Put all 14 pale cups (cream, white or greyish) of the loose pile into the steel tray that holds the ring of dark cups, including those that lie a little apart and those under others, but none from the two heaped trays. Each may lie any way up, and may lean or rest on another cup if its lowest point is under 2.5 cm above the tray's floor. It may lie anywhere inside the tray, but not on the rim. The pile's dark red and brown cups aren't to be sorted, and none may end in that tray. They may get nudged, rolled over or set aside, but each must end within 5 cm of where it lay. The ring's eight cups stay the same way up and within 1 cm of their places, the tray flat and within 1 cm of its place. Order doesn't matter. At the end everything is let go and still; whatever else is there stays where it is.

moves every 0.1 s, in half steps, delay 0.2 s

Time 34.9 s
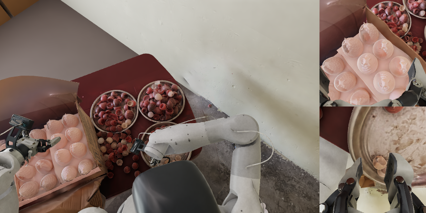C566 R493779309497600500545501589035e570689313 L391711321521559578596504472126e382720210

R441494521498518510500
R426492526500522511500
R454494515500514506500
R454494515500514506500
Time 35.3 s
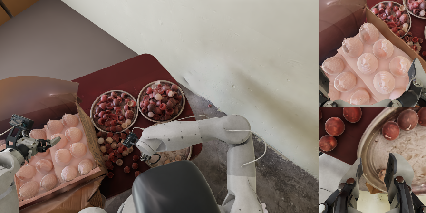C566 R483778313492600501555504583035e565693315 L391711321521559578596504472126e382720210

R440494523499518508500
R426492526498522510500
R453494517500514506500
R454494515500514506500
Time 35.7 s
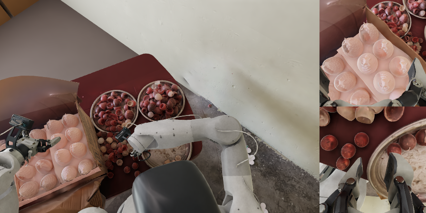C566 R472777317487599502564507576035e558696315 L391711321521559578596504472126e382720210

R441494521499518508500
R428492527498522510500
R455496518500514506500
R453496517500514506500
